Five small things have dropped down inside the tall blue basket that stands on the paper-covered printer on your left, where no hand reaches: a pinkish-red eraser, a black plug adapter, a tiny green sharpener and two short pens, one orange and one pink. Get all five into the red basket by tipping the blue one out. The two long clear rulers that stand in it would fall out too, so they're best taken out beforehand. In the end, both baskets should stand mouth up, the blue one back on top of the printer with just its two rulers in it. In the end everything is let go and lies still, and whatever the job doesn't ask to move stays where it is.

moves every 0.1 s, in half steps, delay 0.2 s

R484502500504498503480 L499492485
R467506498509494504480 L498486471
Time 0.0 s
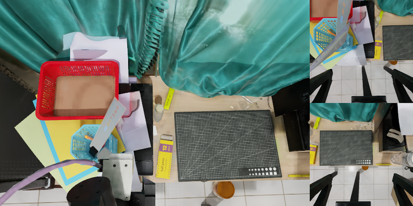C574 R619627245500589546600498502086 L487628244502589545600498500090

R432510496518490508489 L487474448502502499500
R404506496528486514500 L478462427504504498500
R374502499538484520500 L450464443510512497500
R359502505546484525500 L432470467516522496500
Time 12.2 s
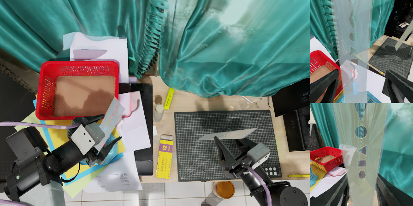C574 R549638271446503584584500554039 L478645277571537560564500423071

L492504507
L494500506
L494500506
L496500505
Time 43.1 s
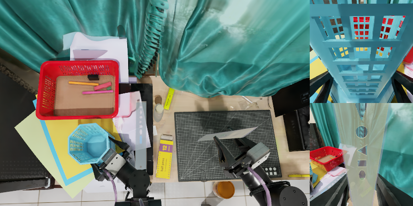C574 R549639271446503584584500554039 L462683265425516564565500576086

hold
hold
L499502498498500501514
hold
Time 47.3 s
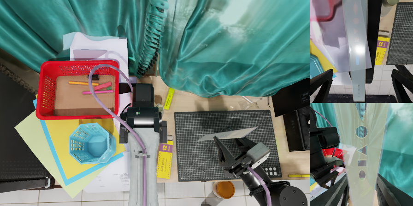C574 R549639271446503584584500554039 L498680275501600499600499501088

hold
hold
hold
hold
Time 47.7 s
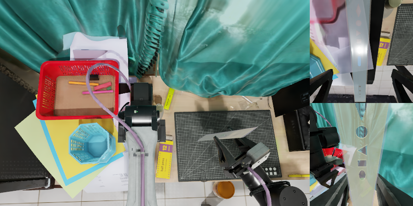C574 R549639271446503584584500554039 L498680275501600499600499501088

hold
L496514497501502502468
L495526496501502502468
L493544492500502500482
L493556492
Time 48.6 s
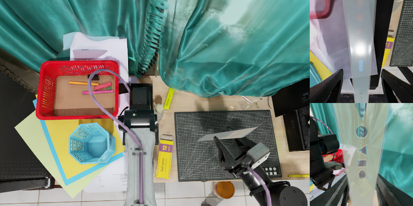C574 R549639271446503584584500554039 L497688273501600497600499500057

L499526503
L498518501
L498512501
L499512498
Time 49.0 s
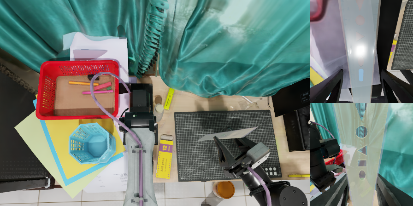C574 R549639271446503584584500554039 L497691274501600499600499500057

L500512496
L500510496
L498506496
L499504498
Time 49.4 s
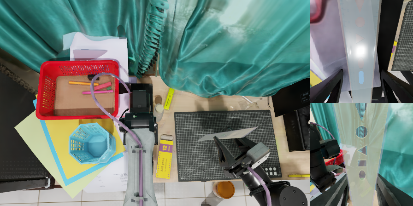C574 R549639271446503584584500554039 L497692274501600499600499500057

L500504496
L500504496
L500504496
L500504496
L500504496
L500504496
L500504496
L500504496
L500504496498500501473
L500504496498502501473
L500504496498502501485
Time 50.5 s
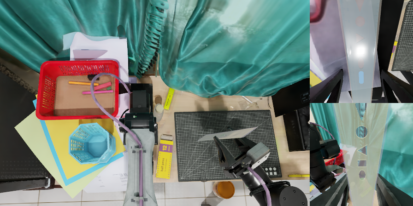C574 R549639271446503584584500554039 L496692274500600499600500500045

L501504497498502501491
L501504497498500501491
L503504496497502499491
L503486496
L501468497
L501428497504500500490
L499388498512500500490
L498340505535496501490
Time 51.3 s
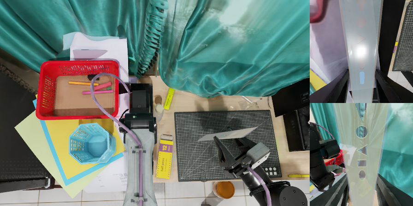C574 R549639271446503584584500554039 L496692273500600498600500499039

L497296515556494501490
L496276518570492503490
L494284515572492502490
L490304508567488502490
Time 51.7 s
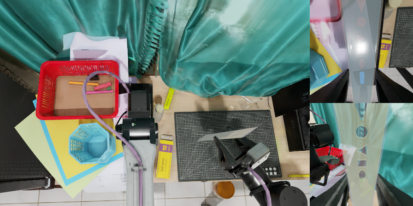C574 R549639271446503584584500554039 L496669274500599517600501500039

L485314510568484504490
L475310509574478505490
L467302507580472509490
L455296502585466513490
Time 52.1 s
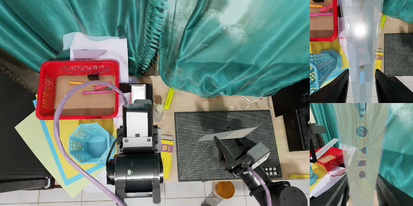C574 R549639271446503584584500554039 L495644273497589545600501504039

L447292499588460515490
L439296497589454517490
L435296494591450516490
L416318496585444517490
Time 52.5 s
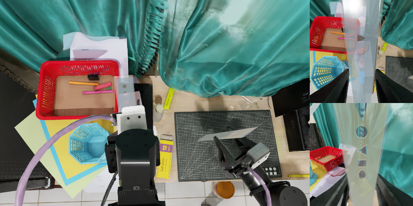C574 R549639271446503584584500554039 L489620271482568571598506519039

L398336497580438520490
L382376501565434519490
L370406501554432516490
L371424498546434513490
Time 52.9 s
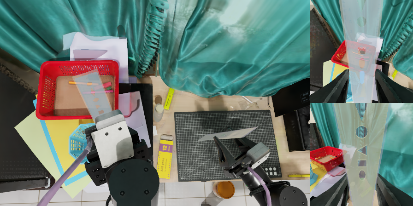C574 R549639271446503584584500554039 L474605272453542578587508548039

L382438501541438512490
L412442498537452509490
L438440495534464509490
L465436490533478507490
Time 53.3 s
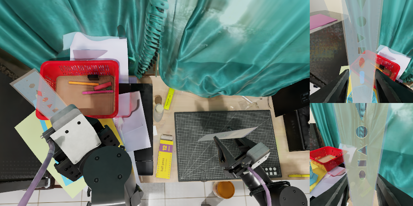C574 R549639271446503584584500554039 L458605273433534566572509569039

L481434490531486506490
L490440490527490503490
L492442490526492502490
L494444489523494501490
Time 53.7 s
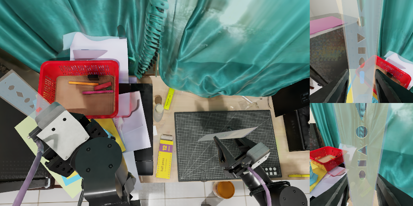C574 R549639271446503584584500554039 L454604273427530562567508574039

L495444491523494501490
L495448491522496502490
L498452492519496501490
L500460491514498501490
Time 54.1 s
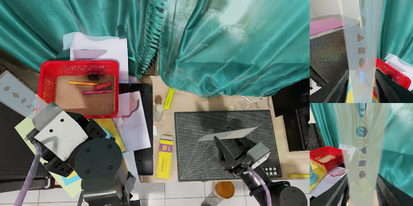C574 R549639271446503584584500554039 L453602273426526562565504576039

L501468493510500501490
L502484495
hold
L501508502
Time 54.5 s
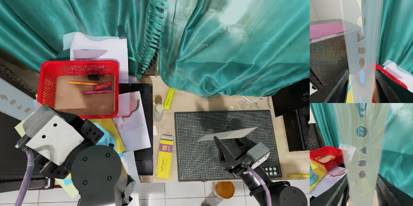C574 R549639271446503584584500554039 L453596272425521563564499577039

L501510502
L501510502
L501508502
L502508504
L502508504
L502508504
L501508502
L501508502
L501524502
L501538502
L503570501495500498490
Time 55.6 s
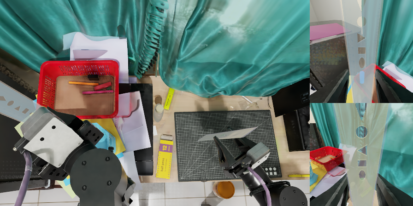C574 R549639271446503584584500554039 L453596272425521563564499577039

L504584498498500496490
L503586496502500495490
L502582499506500494490
L497574504507500492490
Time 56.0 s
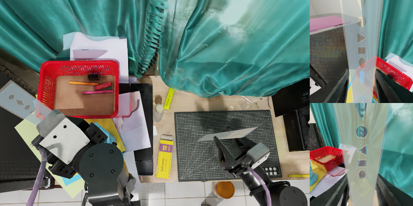C574 R549639271446503584584500554039 L453612272426529561565505576039

L493572508506500490490
L488568511505498488490
L486574517501498486490
L488578520499498485490
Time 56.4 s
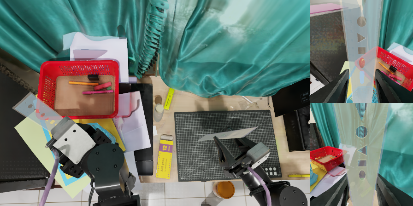C574 R549639271446503584584500554039 L453625271427533560565504576039

L489576517497500486490
L492566514499500487490
L491558512500500488490
L493548513501500490490
